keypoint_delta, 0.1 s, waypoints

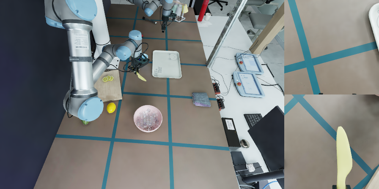R -35 816 776, 0 100 -1, -76 -1 -65, 18. L 232 853 1401, 1 100 4, -37 4 -93, 50. Camera 1013, 1 82 57, 100 -1 0

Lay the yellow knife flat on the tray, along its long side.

R565564575489500485513500514 L500501501500499495502499503
